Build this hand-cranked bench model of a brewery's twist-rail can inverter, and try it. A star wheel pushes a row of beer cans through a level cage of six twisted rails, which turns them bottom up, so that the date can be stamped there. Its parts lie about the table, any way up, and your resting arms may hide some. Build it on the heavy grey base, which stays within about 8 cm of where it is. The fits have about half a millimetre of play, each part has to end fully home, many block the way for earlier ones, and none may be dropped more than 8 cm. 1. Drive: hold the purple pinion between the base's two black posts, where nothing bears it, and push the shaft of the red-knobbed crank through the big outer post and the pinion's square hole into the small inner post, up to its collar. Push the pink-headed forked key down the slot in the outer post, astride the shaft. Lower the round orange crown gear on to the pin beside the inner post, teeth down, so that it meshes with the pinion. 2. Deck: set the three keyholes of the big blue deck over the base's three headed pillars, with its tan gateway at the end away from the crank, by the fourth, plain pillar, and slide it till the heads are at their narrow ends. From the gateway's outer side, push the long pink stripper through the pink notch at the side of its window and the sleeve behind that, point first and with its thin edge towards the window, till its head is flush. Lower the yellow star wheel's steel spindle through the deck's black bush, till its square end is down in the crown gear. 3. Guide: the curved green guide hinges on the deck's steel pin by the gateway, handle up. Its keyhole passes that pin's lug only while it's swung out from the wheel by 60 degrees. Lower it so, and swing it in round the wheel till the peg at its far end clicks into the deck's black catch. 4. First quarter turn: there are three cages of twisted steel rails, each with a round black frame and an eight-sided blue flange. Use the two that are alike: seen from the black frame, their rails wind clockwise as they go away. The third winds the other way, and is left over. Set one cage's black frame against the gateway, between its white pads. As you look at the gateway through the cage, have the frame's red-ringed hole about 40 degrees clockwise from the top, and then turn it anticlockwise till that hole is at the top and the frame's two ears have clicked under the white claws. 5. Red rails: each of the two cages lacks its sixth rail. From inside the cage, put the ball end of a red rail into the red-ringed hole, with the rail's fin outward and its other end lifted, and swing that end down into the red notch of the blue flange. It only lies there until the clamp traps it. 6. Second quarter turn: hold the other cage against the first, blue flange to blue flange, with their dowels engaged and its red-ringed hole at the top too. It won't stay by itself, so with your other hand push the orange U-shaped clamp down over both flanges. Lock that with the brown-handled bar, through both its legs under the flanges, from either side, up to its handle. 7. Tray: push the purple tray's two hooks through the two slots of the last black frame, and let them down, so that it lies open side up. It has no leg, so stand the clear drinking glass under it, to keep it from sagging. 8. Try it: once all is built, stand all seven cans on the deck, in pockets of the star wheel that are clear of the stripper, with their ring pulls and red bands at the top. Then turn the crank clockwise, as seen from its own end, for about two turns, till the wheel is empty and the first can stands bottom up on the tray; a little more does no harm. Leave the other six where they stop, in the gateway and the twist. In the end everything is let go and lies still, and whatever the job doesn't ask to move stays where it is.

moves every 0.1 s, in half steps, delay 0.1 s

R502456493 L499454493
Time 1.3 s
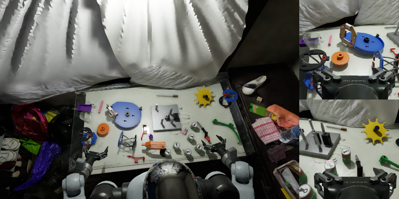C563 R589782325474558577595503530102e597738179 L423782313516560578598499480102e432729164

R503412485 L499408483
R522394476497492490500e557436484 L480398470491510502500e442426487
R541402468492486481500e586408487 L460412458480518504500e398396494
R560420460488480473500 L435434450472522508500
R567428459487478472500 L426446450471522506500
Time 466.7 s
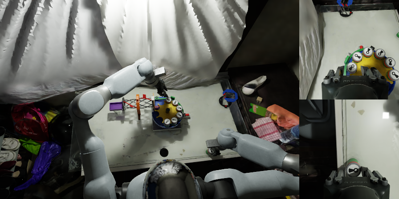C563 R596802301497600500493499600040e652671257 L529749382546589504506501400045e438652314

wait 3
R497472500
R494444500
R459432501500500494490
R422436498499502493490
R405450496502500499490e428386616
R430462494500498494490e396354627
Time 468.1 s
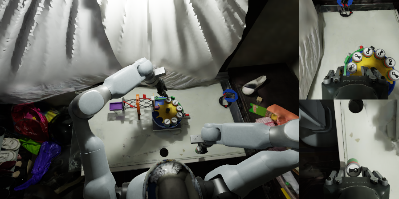C563 R570781300503600498498502600040e625638284 L529749382546589504506501400045e438652314

R460478499500498494490
R459478504e435460519
R446472504500498497490e419454519
R439466515503494495490
R458478512
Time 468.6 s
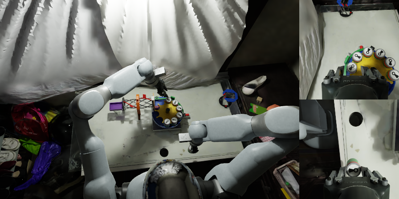C563 R558775299506600497498503600040e607627291 L529749382546589504506501400045e438652314

R456480513502496499490e429464502
R445474512499496498490e409456498
R438468523502492496490
R456478519
R456480519500494500490e432472487
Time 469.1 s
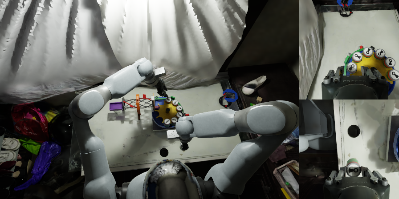C563 R545769302508600498494503600040e590620292 L529749382546589504506501400045e438652314

R446476520499492498490e416468482
R440472535503492497490
R457482523
R458484528501492502490e459492495
R449482530498488501490e455494499
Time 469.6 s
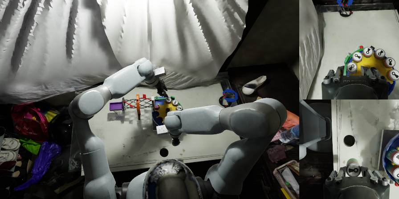C563 R533764307508600497489504599040e577616290 L529749382546589504506501400045e438652314

R439478546501486502490
R458486530501490502490
R462490535500488503490
R458492546498482504490
R448490559501482504490
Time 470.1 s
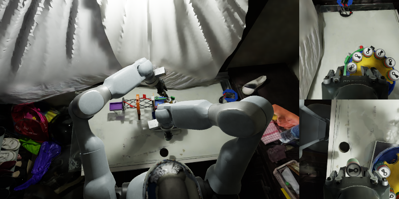C563 R521760316506600497475504597040e570617293 L529749382546589504506501400045e438652314

R466494537501490504490e503518529
R476500543501486504490e521526537
R480506554498478507490
R475508560499478508490
R488506539501488504490e526528533
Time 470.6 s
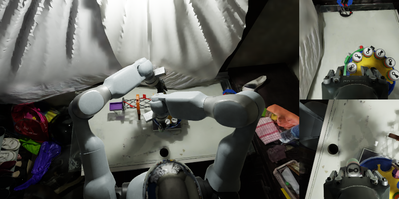C563 R514760329502600498458502591040e570622301 L529749382546589504506501400045e438652314

R495506531501492504490e534532534
R488506526498490507490
R490504529500490506490
R495504525500492503490e521526524
R498504520500494500490e528530526
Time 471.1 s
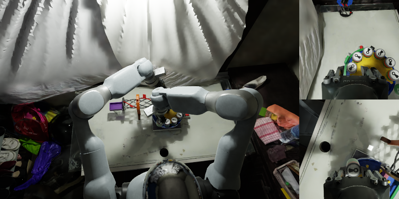C563 R513761336499600499451500587040e574627306 L529749382546589504506501400045e438652314

R493504514500496503490
R493502511500496503490
R496502511500496503490
R498502513500496503490e519522516
R500502513498496501490e524526519
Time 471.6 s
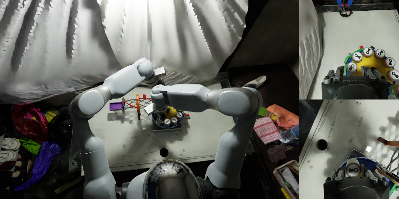C563 R513761339498600499447499585040e577632310 L529749382546589504506501400045e438652314

R495502507
R495500504
hold
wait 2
R501502502501500502490
R504504502
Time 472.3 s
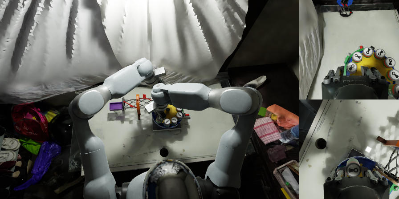C563 R513762341497600499446499584040e580635312 L529749382546589504506501400045e438652314

R504506499
R503508497e516514507
R503510500e517518511
R499510496
R497510497
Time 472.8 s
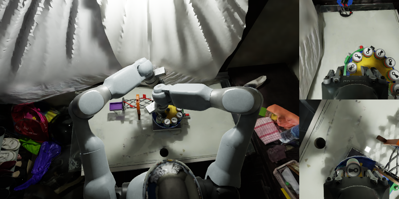C563 R513763341496600499446499584040e582637314 L529749382546589504506501400045e438652314

R499512498
R500514500
R500510500
R505508503
R508508506e512512505
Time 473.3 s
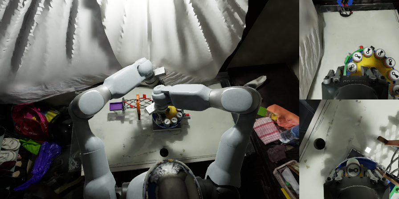C563 R513765341496600499445499584040e582639315 L529749382546589504506501400045e438652314

R508508509e514514507
R503504503
R504504505
R506506508
R508508509
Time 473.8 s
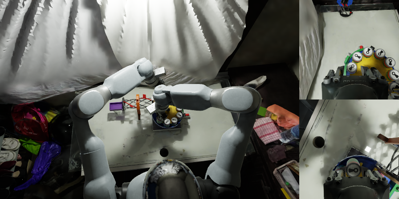C563 R514767343496600499445499584040e584641316 L529749382546589504506501400045e438652314

R507506505
R504508502
R503512503
R503512500
R503512500e508512506
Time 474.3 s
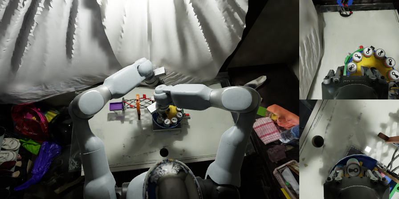C563 R515769343496600499446499584040e584642317 L529749382546589504506501400045e438652314

R501514502e508514506
R503512500
R501510502
R501512502
R501514502
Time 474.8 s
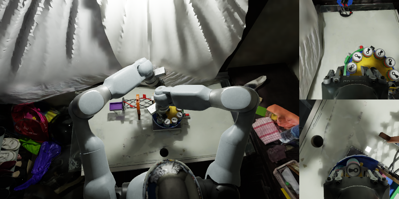C563 R515771343496600499445499584040e585644318 L529749382546589504506501400045e438652314

R501510502
R501504502
hold
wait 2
R501502502501500502514 L471490496502502509500
R501502502501500502506 L442480494501506517500
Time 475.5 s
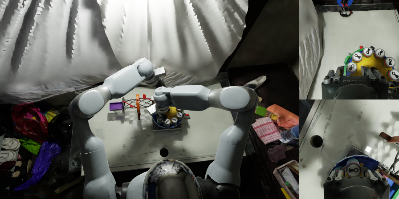C563 R515773343496600499445498584040e584645319 L527748382544590504505502400045e438651313

L431470496501508520500
L453482500503504513500
R503482497 L455482499503504513500
R503462497 L438480492500508518500
R500450500 L431472496501508520500e491478484
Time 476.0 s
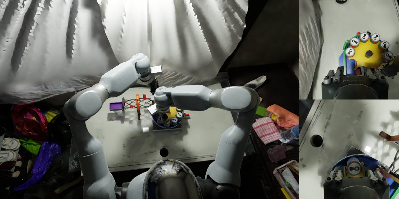C563 R516771344496600499446498584045e586644318 L514744380532595502499503400045e437644309

R496466498 L456480501502504512500e489490491
R506474492503510503500 L458482496501504510500
R518472485502520506500 L441478492501508517500
R521466485504520507500 L431472496503508519500
R512476490504512505500 L455482496500506513500
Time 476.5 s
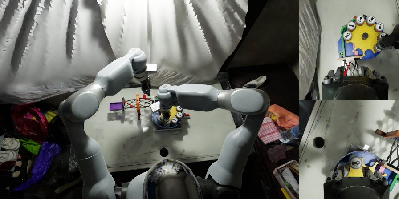C563 R518763342494600502454495589045e591639313 L499738379518598502492503400045e437639305

R512482487504514505491e511466467 L454484495500504513500
R517482483504520507491e515460459 L441478495501506517500
R530478485507522505493 L431470496501508520500
R521486488504514505500 L455482496500506513500e494490490
R517486486504512505500e509470464 L455484496503506513500e491492489
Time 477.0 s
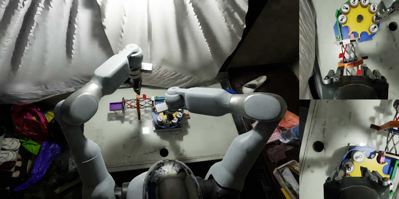C563 R522758340489599508469489594037e598633305 L485733377504600501486502401045e437634301

R521484485505520506500e507460455 L441478492501506517500
R530480485507522505500 L433472491500508518500
R521488488503514503500 L455482496500506513500
R517486486501514504500e503472461 L454484495500506513500
R521482485504520507500e503464448 L440480491501508517500
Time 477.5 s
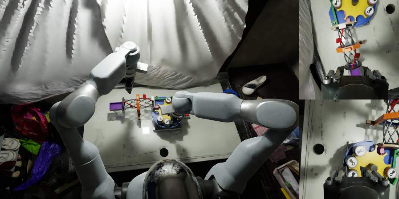C563 R526754337485598513487485598036e603628295 L470727376489599502479500402045e436630297

R531478487507522505500 L431472493501508520500
R521488488504514505500 L455482493500504513500
R517490489504514507500e502476459 L454484495500504513500
R522490489505520509500e500470448 L438480492500508518500
R533486490506522508500 L431472493501508520500
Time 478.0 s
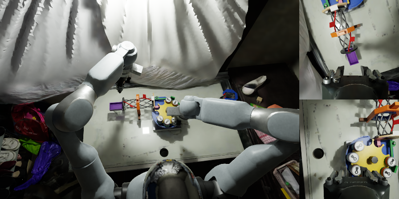C563 R531750336482596521505480598036e606622284 L455722374475597504473497404045e436626293

R519492489502514506500 L455482493500504513500
R526494491503518510500e510484453 L483494496
R539494493507526518500e523486434 L496502498
R553500495510530521500
R550506494508530525500 Le513490494
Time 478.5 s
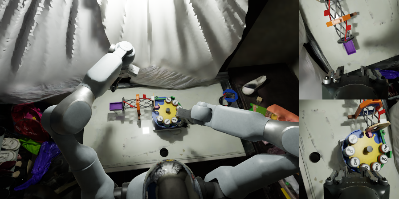C563 R538748336476593530524476594036e612620272 L450719373469595505472496404045e437624291

R549514496508528528500e567532440 Le515490493
R548518501507524530500e567542440
R555530509507516533500
R552538519508508535500
R536530512504506523500
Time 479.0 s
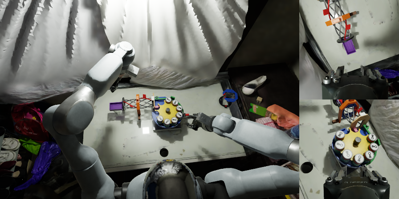C563 R550752338459581543546478586036e631632259 L449720373469595505472496404045e438623290

R533532517502500521500
R533540527508492528500
R540542526504498523500 Le509492495
R538546526503492519500 Le510492494
R530550532505484519500
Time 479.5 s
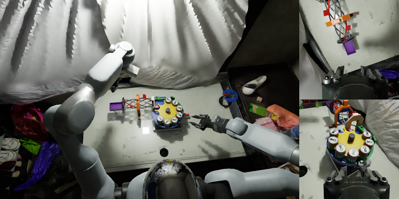C563 R558760343439567543545484588036e644651257 L450720373469595505472496404045e439623290

R537552534504488517500e543600511
R529550538506484513500e544618505
R523554543508478512500
R522546542508482509500
R525548542506482508500
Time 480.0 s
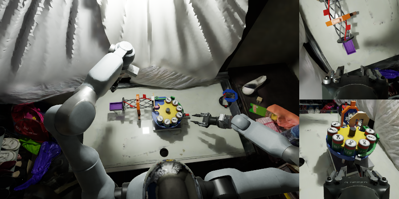C563 R564772350426557535532484593036e651673263 L449720373469595505472496404045e440623290

R519556539505472506500
R520558533504476502500
R523560533504478502500
R517556533504476505500e468554580
R518556534504478502500e473564562
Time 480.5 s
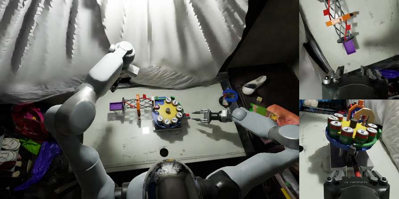C563 R568785357415550518509480598036e644679287 L449720373469595505472496404045e440623290

R513530525504490502500
R511524519503492500500
R506522516503488503500
R505524519503490503500e500568500
R508518519504494505500
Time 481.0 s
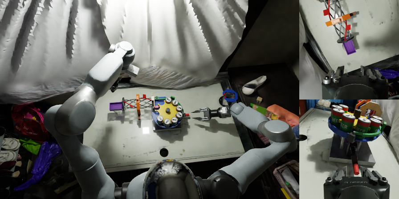C563 R571793361413548510499478597036e640692295 L449720373469595505472496404045e440623290

R509514516503494503500
R506510513
R503508513503496500500
R501510507503494500500
R501508510503496503500
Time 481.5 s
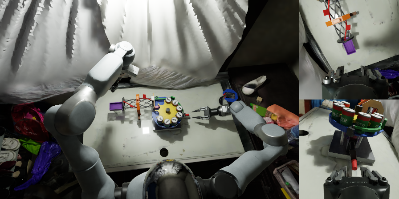C563 R572796363412547507495476597036e640701294 L449720373469595505472496404045e440623290

R501506507499498498500
R500502506
R498500504
hold
hold
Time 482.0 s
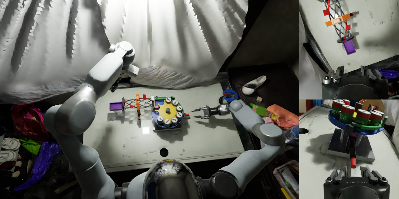C563 R572797365412548505493477597036e639704295 L449720373469595505472496404045e440623290

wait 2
R483508501501500502500
R471514503503498503500
R466516497
R482510497
R486510496501498504500
R486512499
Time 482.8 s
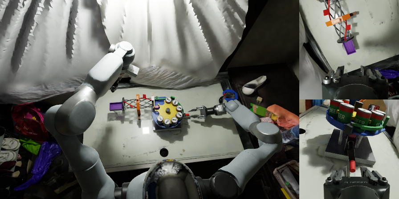C563 R567799366412547506494476597036e637704298 L449720373469595505472496404045e440623290

R483512496
R487510498
R490508498
R489508499
R489510499
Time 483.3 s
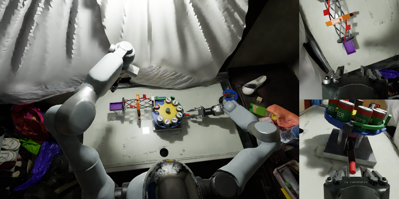C563 R564801366412547506494476597036e636705299 L449720373469595505472496404045e440623290

R490508498
R495506497
R499504496
R500504497501498502464
R500504497501498502464
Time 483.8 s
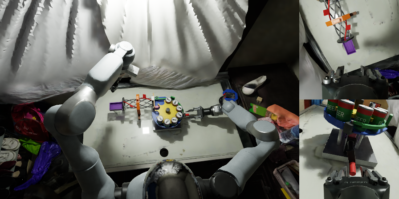C563 R562802366412547506493476597025e635705300 L449720373469595505472496404045e440623290

R500502497503498503476
R499502498501498504484
R500502500501498504484
R499502498501498504484
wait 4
R501502492500500500490
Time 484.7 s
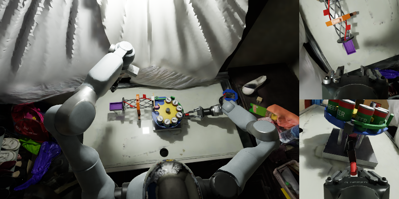C563 R562802366412547506493475597017e636705299 L449720373469595505472496404045e440623290

R500502484
R499502480
R499502480
R498502476
R497502474
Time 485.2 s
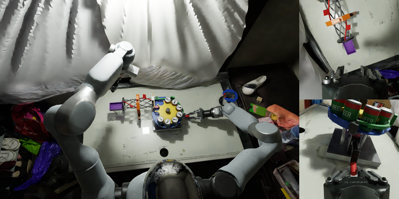C563 R563802362412547507494475597017e638704297 L449720373469595505472496404045e440623290

R496502483
R496498483
R496496477
R495494473
R493494477e503478500
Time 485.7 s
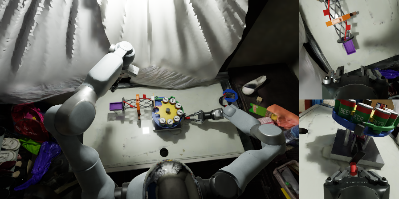C563 R563802358412547507494475597017e640702294 L449720373469595505472496404045e440623290

R495490478e501474504
R495486478
R492484478
R492486481
R491482484
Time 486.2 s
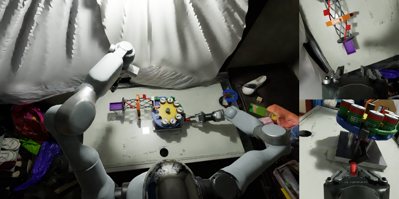C563 R563800355412548507494475597017e641698293 L449720373469595505472496404045e440623290

R491480486
R491476486e503480497
R491476489e503480497
R491476492
R490474495
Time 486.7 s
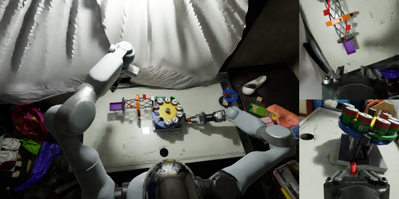C563 R563796353413548507494476597017e643695291 L449720373469595505472496404045e440623290

R490472498
R489472499
R490472503
R491470508
R491470511
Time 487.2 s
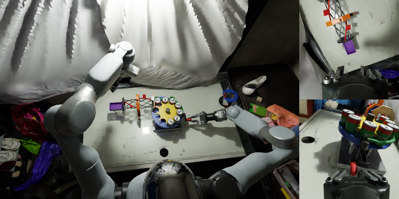C563 R563792352413548506493477597017e644693289 L449720373469595505472496404045e440623290

R491470511
R490470516
R491470521
R492472522
R492472525
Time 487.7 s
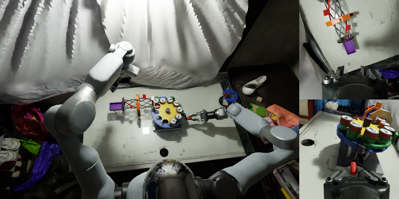C563 R563788354413548505493477597017e644692289 L449720373469595505472496404045e440623290

R491476521
R492478525
R493478529
R493476535
R494474539
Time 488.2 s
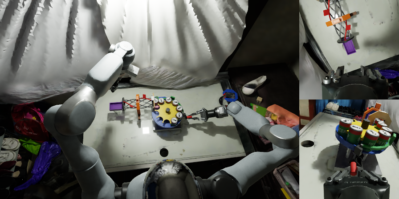C563 R563786355413548503491478597017e643691290 L449720373469595505472496404045e440623290

R495476546505504503490
R494478549505504503490
R496486548
R499494530
R501500523
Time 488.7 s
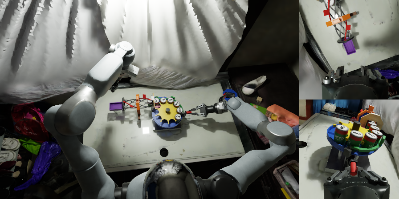C563 R563783362412547505493476597017e641691294 L449720373469595505472496404045e440623290

R502502524
R503504526
R504504523
R504506523
R505510522
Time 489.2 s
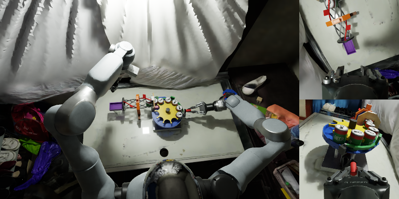C563 R562785367412547505493476597017e638693297 L449720373469595505472496404045e440623290

R505512522
R505510519
R506512516
R507516515
R509518514
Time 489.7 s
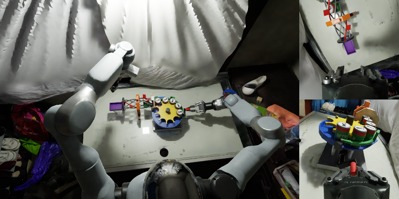C563 R562788370412546505493476597017e636696301 L449720373469595505472496404045e440623290

R508518512
R508518509
R508520506
R508522504
R508522504
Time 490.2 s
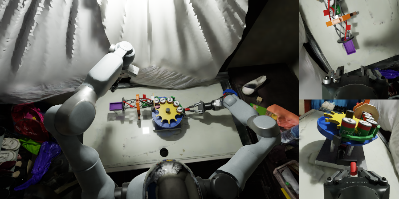C563 R562792371411546505493475597017e634699303 L449720373469595505472496404045e440623290

R508522501
R507522496
R508522494
R508522494
R508516494
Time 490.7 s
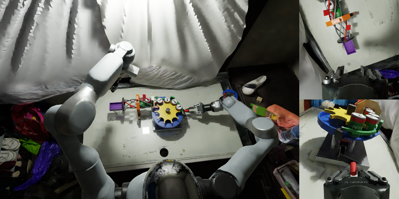C563 R562796371411546506493475597017e634703302 L449720373469595505472496404045e440623290

R506514492
R507514489
R506518485
R504520483
R505514488
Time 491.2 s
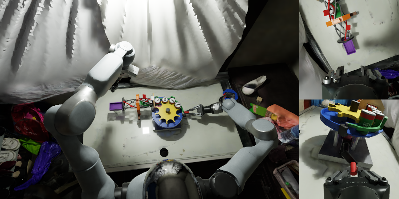C563 R562799369412546506493475597017e634705301 L449720373469595505472496404045e440623290

R505510488
R504510486
R503512482
R503512482
R501512483
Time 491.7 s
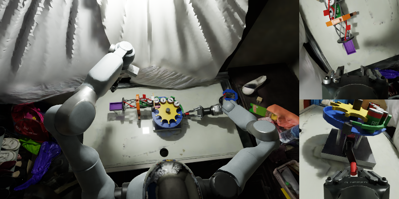C563 R562801366412547507494475597017e636705299 L449720373469595505472496404045e440623290

R501510483
R501508486
R501506492
R500506494
R500506494
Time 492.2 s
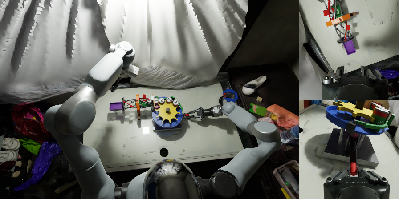C563 R562802365412547507494475597017e636705299 L449720373469595505472496404045e440623290

R502506493
R502506493
R500506494
R500506494
R502506493
R502506493
R500506494
R500506494
R502506493
R502506493
R500506494
R500506494
R502506493
R502506493
R500506494
R500506494
R502506493
R502506493
R500506494
R500506494
R502506493
R502506493
R501506486
R499506477
R500508472
R498506470
R497502471
